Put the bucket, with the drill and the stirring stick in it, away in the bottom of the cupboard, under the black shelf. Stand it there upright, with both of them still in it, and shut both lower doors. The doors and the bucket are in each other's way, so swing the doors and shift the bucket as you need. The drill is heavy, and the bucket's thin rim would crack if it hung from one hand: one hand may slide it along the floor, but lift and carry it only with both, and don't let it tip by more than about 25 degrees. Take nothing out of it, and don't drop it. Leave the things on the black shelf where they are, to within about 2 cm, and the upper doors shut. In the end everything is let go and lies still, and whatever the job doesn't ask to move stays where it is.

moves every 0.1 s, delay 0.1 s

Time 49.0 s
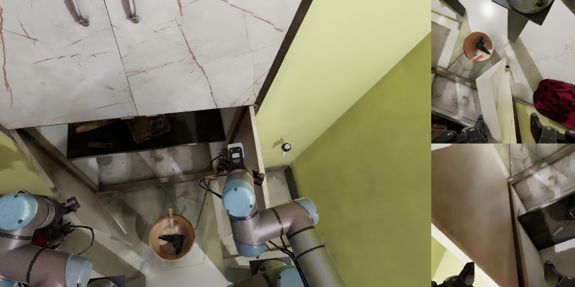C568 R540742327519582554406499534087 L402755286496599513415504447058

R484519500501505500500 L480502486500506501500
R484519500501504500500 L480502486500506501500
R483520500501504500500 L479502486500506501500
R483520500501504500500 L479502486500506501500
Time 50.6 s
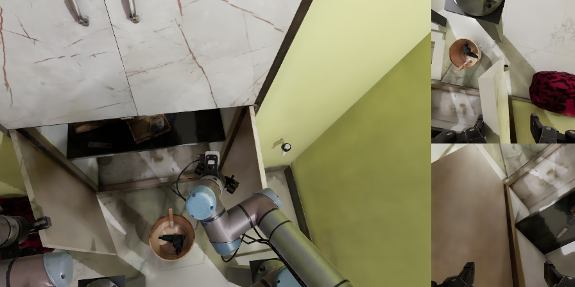C568 R525760326527580553413497549087 L383755274497599514406502465058

R486520500501505500500 L478500492500506501500
R486521500501505501500 L478500493500506501500
R485520501501505501500 L477500493500506501500
R485520501501505501500 L477500493500506501500
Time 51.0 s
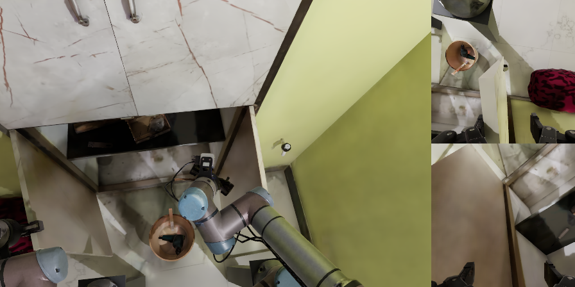C568 R522765326529580553415496552087 L378755272497599514405502470058

R485519501502504501500 L478500493500506501500
R486519501502504500500 L478500494500506501500
R486520501502504500500 L478500495500506501500
R486520501501505500500 L477500495500506501500
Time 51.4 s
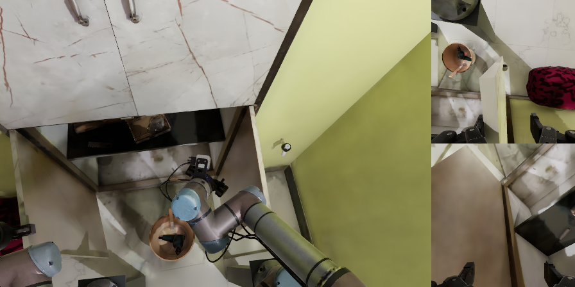C568 R519770326530580553417495555087 L372755271497599514403501474058

R486520501501505500500 L477500496500506501500
R486520501501505501500 L477500496500506501500
R486521501501505501500 L477500496500506501500
R486521501501505501500 L477500496500506500500
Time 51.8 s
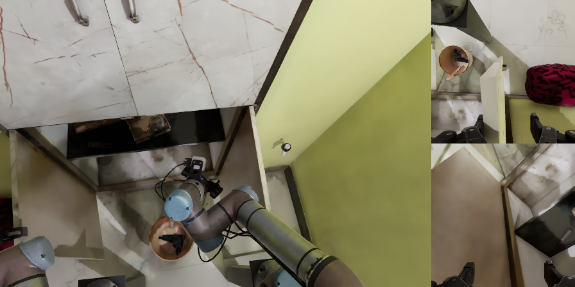C568 R515775327532579552419494559087 L367755269498599514402500479058

R487521501501505500500 L477499496500506500500
R487521501502505500500 L477499497501506500500
R487521501502504500500 L477499498501506501500
R487521501502504500500 L476499498501506501500
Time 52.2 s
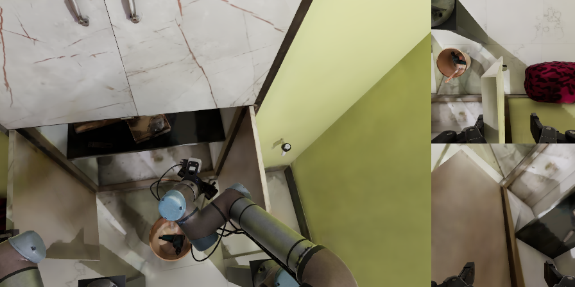C568 R512780327534579551422494562087 L362755268498599514401501484058

R487521501501504500500 L476499499501506501500
R487521501501505501500 L476500499500506501500
R487521501501505501500 L476500500500506501500
R487521501501505501500 L477500500500506501500
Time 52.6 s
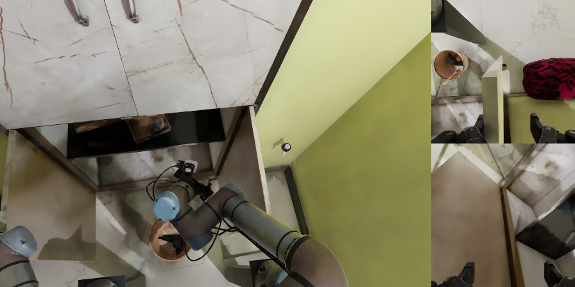C568 R509785327536578551424493565087 L356755268499599514401500489058

R487521501501505500500 L477500500500506501500
R488520501501504500500 L486495500500504501500
R489519501501504500500 L494489500
R492514501501503500500 L499489500
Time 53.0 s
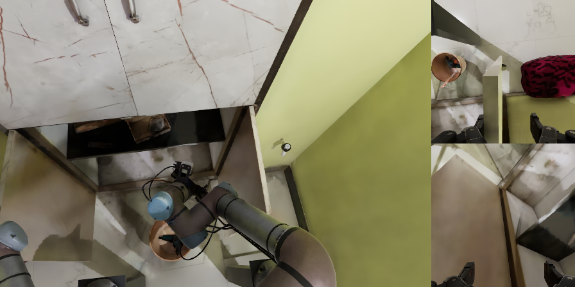C568 R507790327538578550427492568087 L352755268499599514400500493058

R495509501 L503485500
R497505501 L505483500
R498503500 L506480501
L506478501
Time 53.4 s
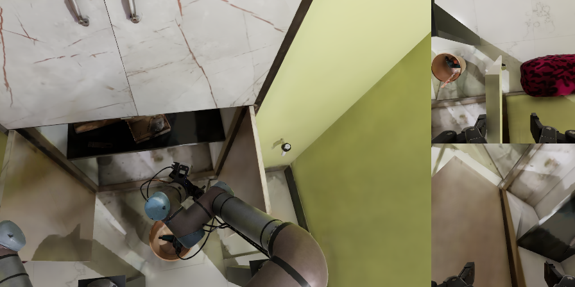C568 R505793327539578550428492569087 L352752268498599514400499494058

L506476501
L505481500
L509483500
L512484500
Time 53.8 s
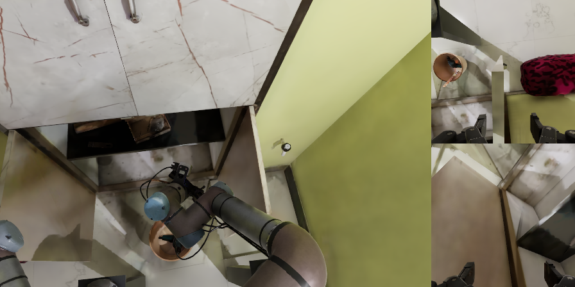C568 R505793327539578550428491569087 L353747268498599514400499494058

L516485501
L518485501
L519485501
L520485501
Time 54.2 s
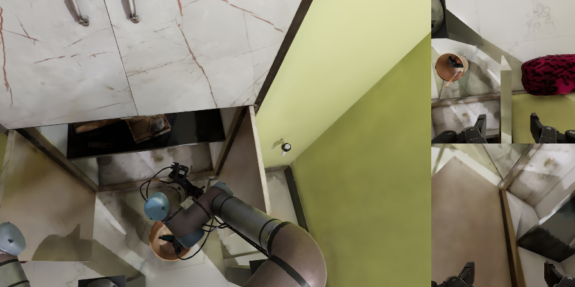C568 R505793327539578550428491569087 L356743268498599514400499494058

L520485501
L517487501
L517487501
L517487501
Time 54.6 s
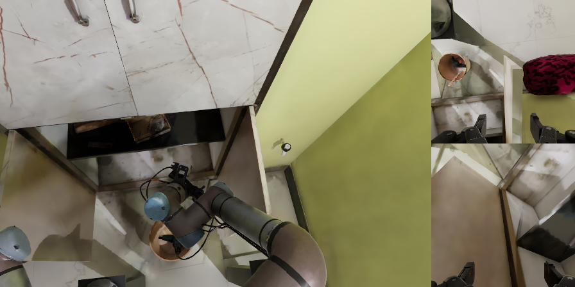C568 R505793327539578550428491569087 L361740268498599514400499494058

L519487501
L520487501
L521486501
L521486501
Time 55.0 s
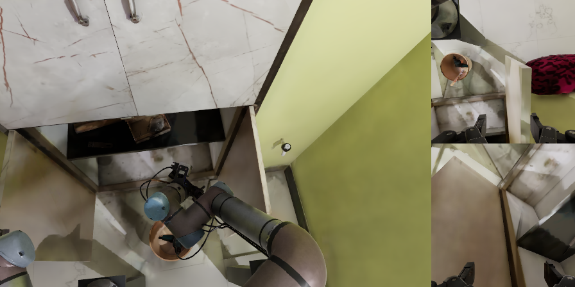C568 R505793327539578550428491569087 L365737268498599514400499494058

L521486501
L520487501
L515490501
L514490501
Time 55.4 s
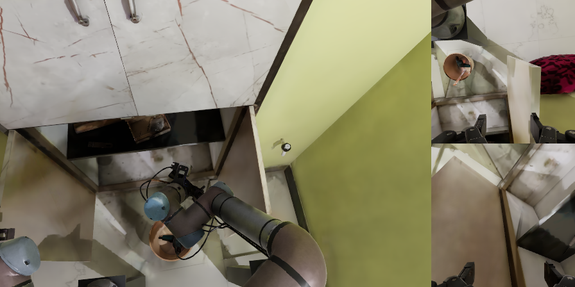C568 R505793327539578550428491569087 L370734269498599514400499494058

L513491501
L513491500
L513491500
L513491500
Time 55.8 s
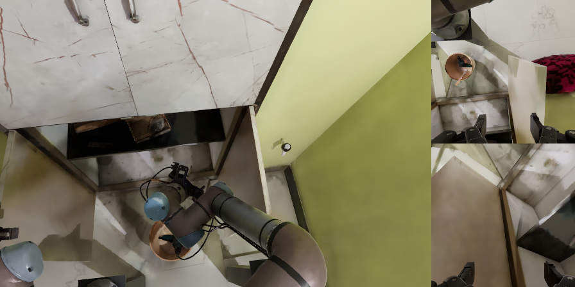C568 R505793327539578550428491569087 L373732269498599514400499494058

L512492500
L511493501
L509494501
L508494501
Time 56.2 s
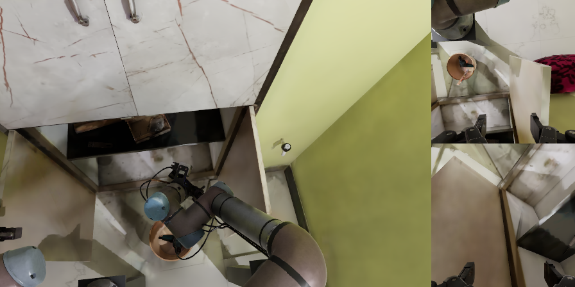C568 R505793327539578550428491569087 L376730269498599514400499494058

L508495500
L507495500
L506495500
L506496500
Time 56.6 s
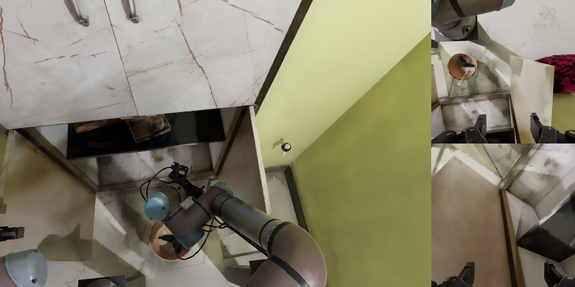C568 R505793327539578550428491569087 L378728269498599514400499494058

L505496500
L505497500
L504497500
L504497500
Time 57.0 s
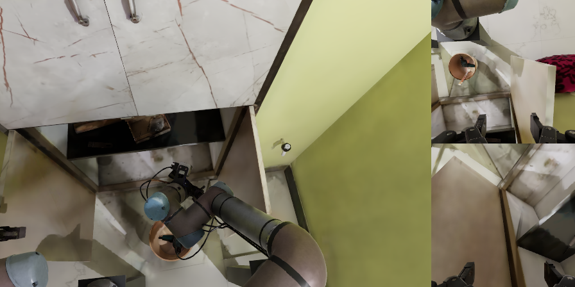C568 R505793327539578550428491569087 L379728269498599514400499494058

L504497500
L504497500
L504497500
L503497501
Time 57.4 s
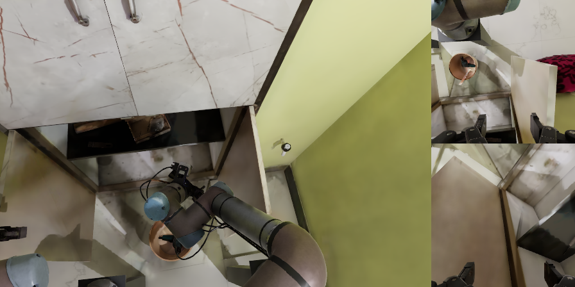C568 R505793327539578550428491569087 L380727269498599514400499494058

L503497501
L503497501
L504498500
L503498500
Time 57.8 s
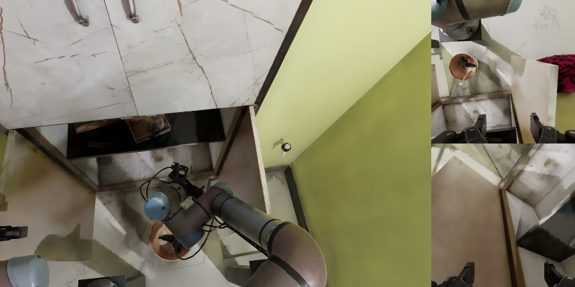C568 R505793327539578550428491569087 L381726269498599514400499494058

L502499500
hold
hold
hold
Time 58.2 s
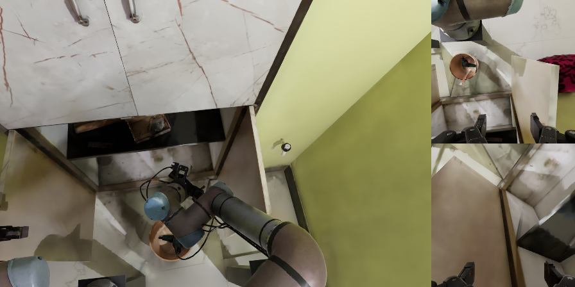C568 R505793327539578550428491569087 L382726269498599514400499494058

R498501501
R492507502
R483516503
R471528505500500501500
R459542506500500502500
R448557505499501503500
R439573502499501503500
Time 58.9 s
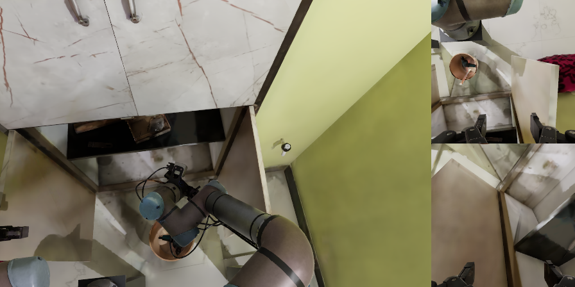C568 R499799328538578550428491569087 L382726269498599514400499494058

R432589498499502503500
R427606491499502503500
R443586491
R443599484499502502500
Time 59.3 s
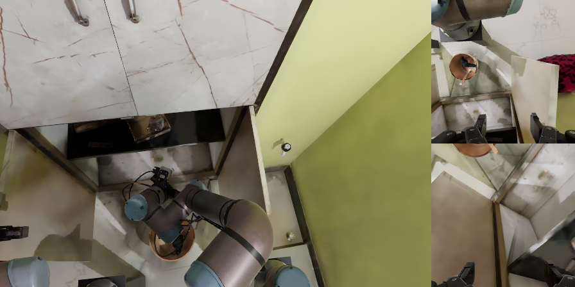C568 R484818328537579548430490570087 L382726269498599514400499494058

R444613475
R456593478
R456612469499502502500
R460629459499502502500
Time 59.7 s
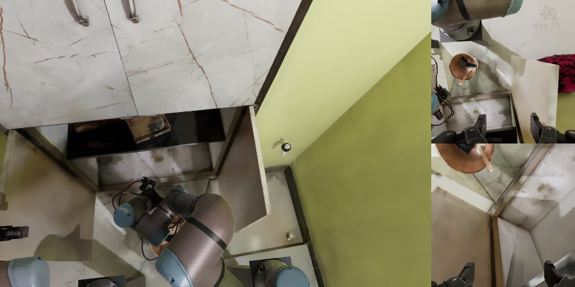C568 R471842324537580547431490572087 L382726269498599514400499494058

R470606465
R474624454
R483592464
R488613452499502501500
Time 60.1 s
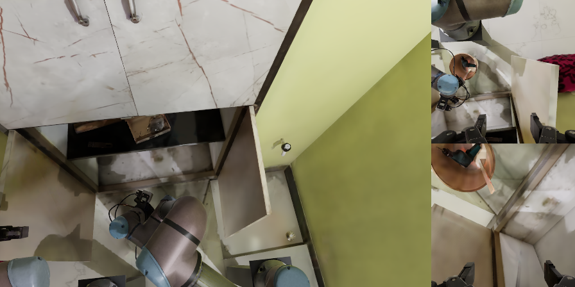C568 R464866316537581546432489573087 L382726269498599514400499494058

R496631441
R499609450
R509625440500503501500
R509592454
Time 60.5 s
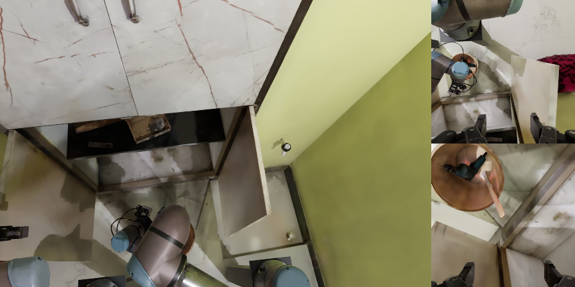C568 R461897303537581545433489574087 L382726269498599514400499494058

R519607444
R531619436501502500500
R528598447
R539607440501502500500
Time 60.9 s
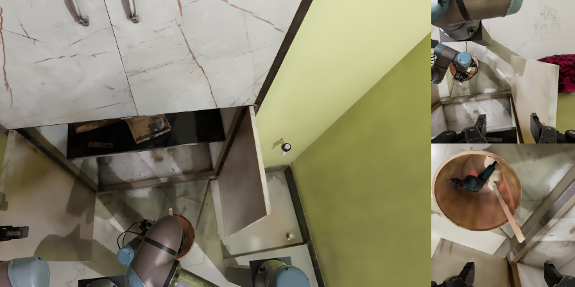C568 R465923290537581545435489575087 L382726269498599514400499494058

R550608438
R542585450
R550587448501502500500
R555584450
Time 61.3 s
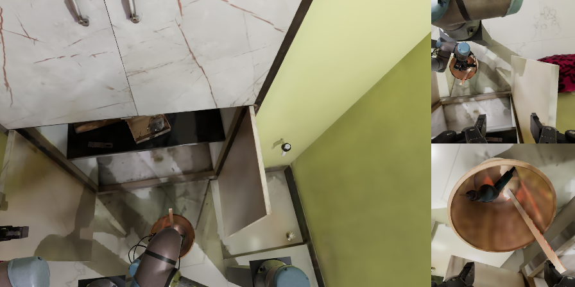C568 R475947277538581545436488576087 L382726269498599514400499494058

R559583450501502499500
R559576454
R553563461
R541546471
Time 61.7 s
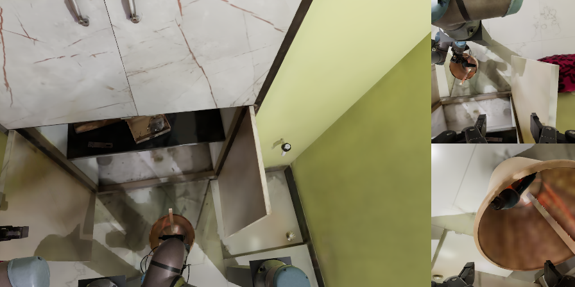C568 R487964267539581545437488577087 L382726269498599514400499494058

R527530481
R516517489
R508509494
R504505497
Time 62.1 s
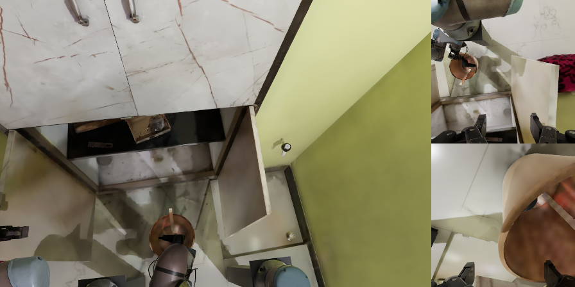C568 R496975260540580545437488577087 L382726269498599514400499494058

R502503498
R501502499
hold
hold
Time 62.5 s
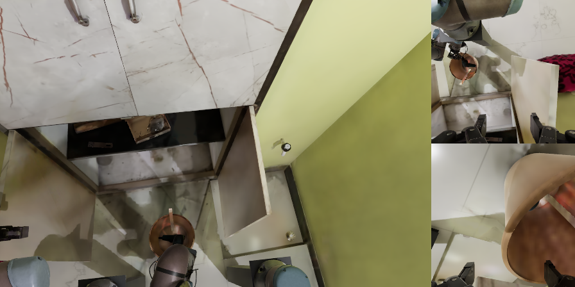C568 R497976260540580545437488577087 L382726269498599514400499494058

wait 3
L500501502
L500504510500501499500
L499510522
L499518537500502498500
L498528553500503498500
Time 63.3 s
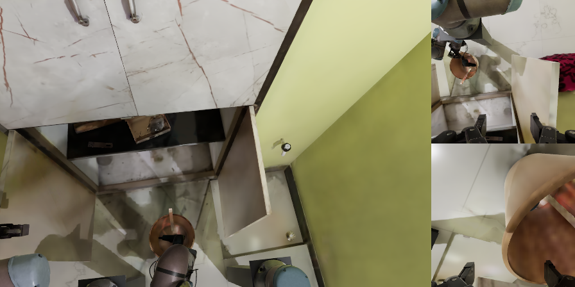C568 R497976260540580545437488577087 L382727272499599515400499494058

L499539567500503497500
L500551578500504497500
L501563587500505496500
L504576592500505496500
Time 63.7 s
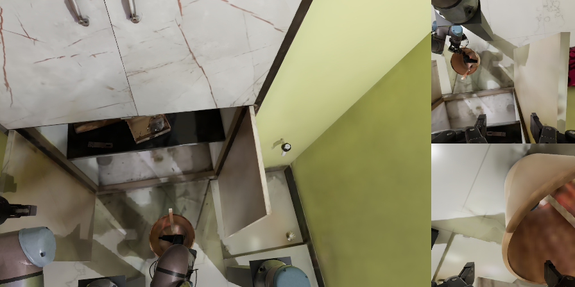C568 R497976260540580545437488577087 L381733284501599515400501496058

L506589594499506495500
L506572571499504496500
L509581568499505496500
L512591565499505496500
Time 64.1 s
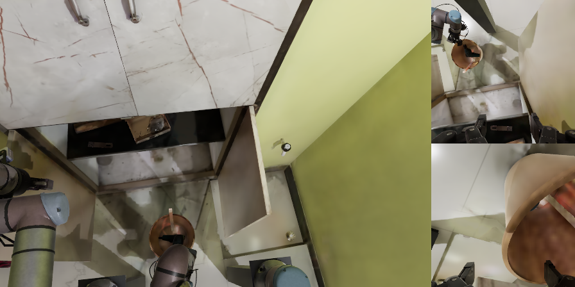C568 R497976260540580545437488577087 L382753308505599514400505501058

L516607565499506496500
L514588550500505496500
L517598545500505496500
L520606538500505496500
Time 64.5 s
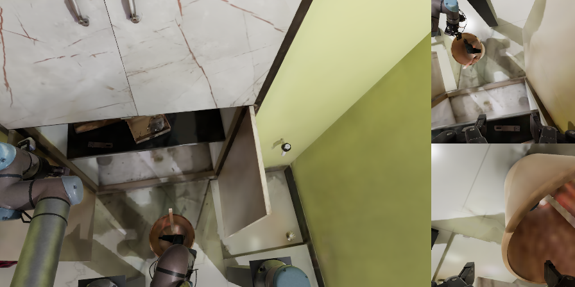C568 R497976260540580545437488577087 L385775323509599514400508505058

L524618532499506495500
L521596522499505496500
L523600514499505496500
L525602505499505496500
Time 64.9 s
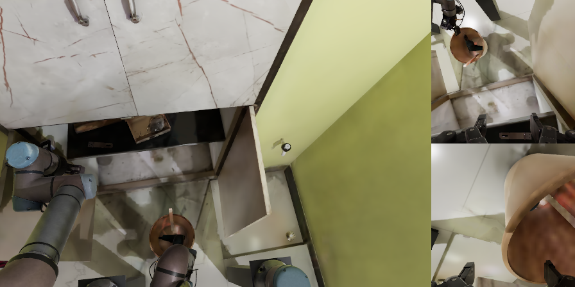C568 R497976260540580545437488577087 L389800332513598513401512509058

L527609498499505495500
L529612489499506495500
L529609480499506495500
L529601473499506495500
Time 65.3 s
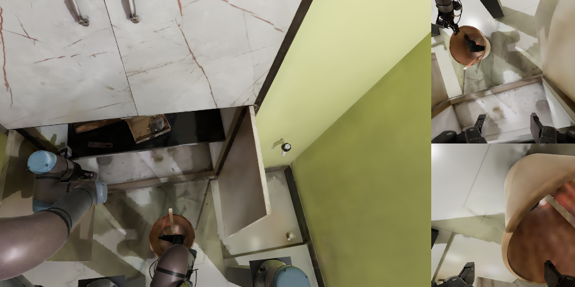C568 R497976260540580545437488577087 L395825332517598512402516513058

L527591468499505496500
L524579466499505496500
L521567466499504496500
L518554469499503497500
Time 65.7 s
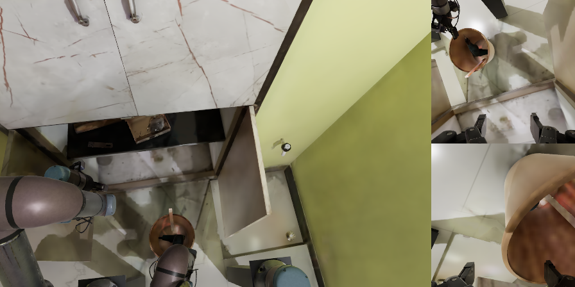C568 R497976260540580545437488577087 L402848326521597510403519517058

L514542473499503497500
L510530480
L507519486
L504511491
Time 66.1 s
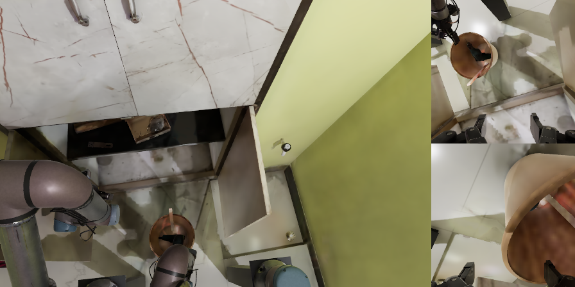C568 R497976260540580545437488577087 L405859320524597509404522519058

L503505495
L502503497
L501501498
hold
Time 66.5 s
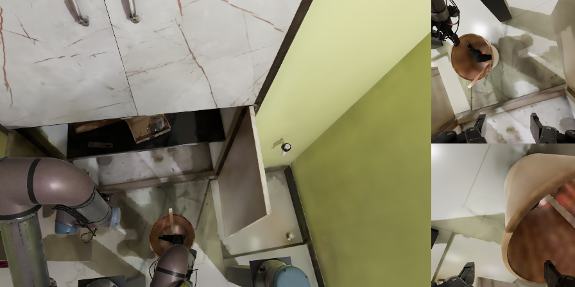C568 R497976260540580545437488577087 L406861318524597509405522520058

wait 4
L501502503
L503508511502501500500
L507517522503502500500
L513529537506503499500
L519543550508505498500
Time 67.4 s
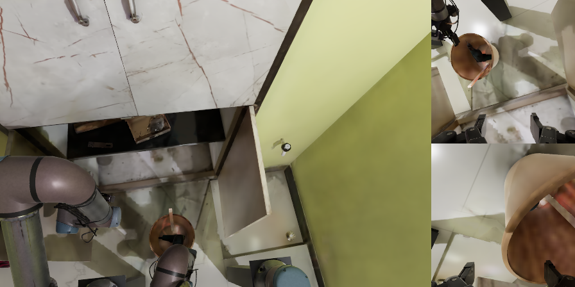C568 R497976260540580545437488577087 L407862320525597509405522521058

L527558560510506498500
L534572567511508497500
L541586569513509496500
L547599567514510496500
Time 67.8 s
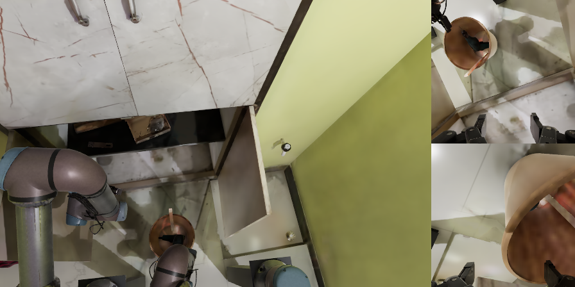C568 R497976260540580545437488577087 L412875333527595515406522527058

L538579549512508496500
L542587542512509496500
L546596534513510496500
L553610526515511495500
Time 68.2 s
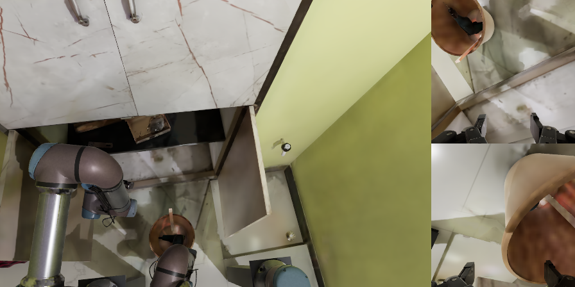C568 R497976260540580545437488577087 L422896347531592523409522536058

L543589517512509496500
L545596506513510495500
L546599492514511494500
L548608479515512494500
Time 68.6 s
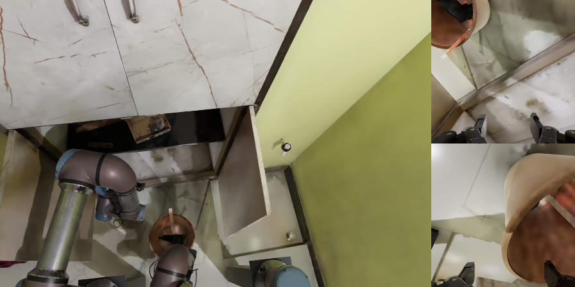C568 R497976260540580545437488577087 L434920352537588530414521546058

L548612463516513493500
L536586466513510495500
L533582454513510494500
L528577444513510494500
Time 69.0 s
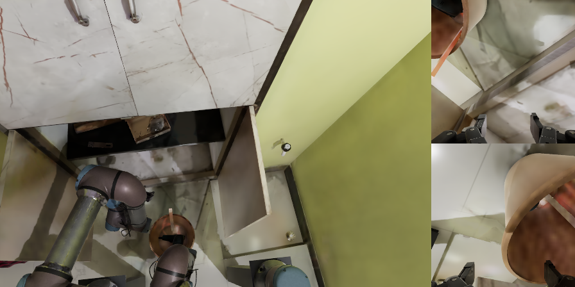C568 R497976260540580545437488577087 L445945346544582536420518557058

L526575433513511494500
L522571425513511494500
L517563421512511494500
L512552423511510494500
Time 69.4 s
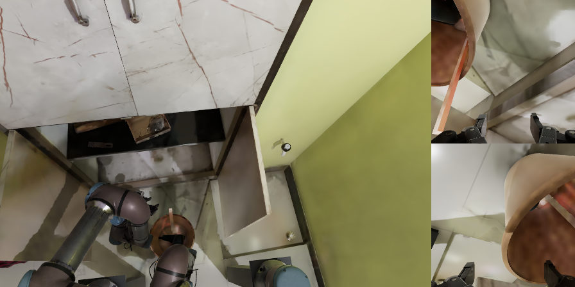C568 R497976260540580545437488577087 L451963332551576540426516565058

L507542430510508495500
L504531441508507496500
L502521456506505497500
L501512471504503498500
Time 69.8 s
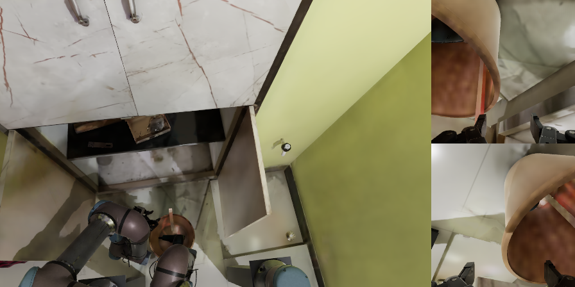C568 R497976260540580545437488577087 L453973316557571542431513571058

L500507484
L500503492
L500501497
hold
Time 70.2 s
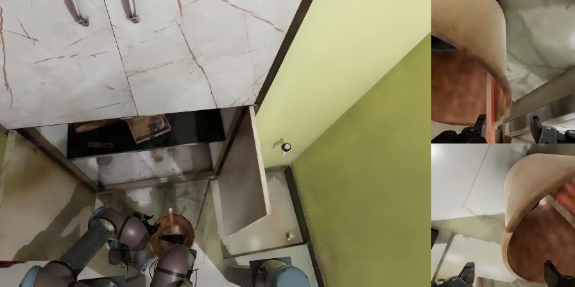C568 R497976260540580545437488577087 L454976309559568543433512573058

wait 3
R501504501 L501504501
R501508501 L503508502
R502512502 L504512502
R503514503 L504514502
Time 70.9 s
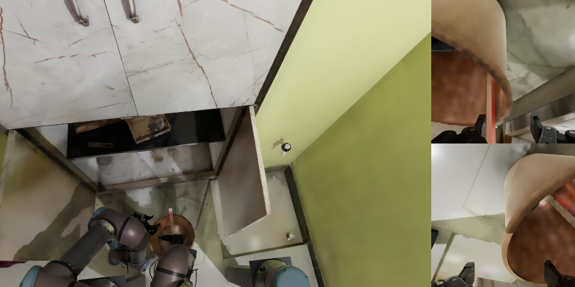C568 R497976260539580545437488577087 L454977309560568543433512573058

R503514503 L504514502
R503514503 L503513502
R503511502 L503511502
R503510502500500500468 L502510502
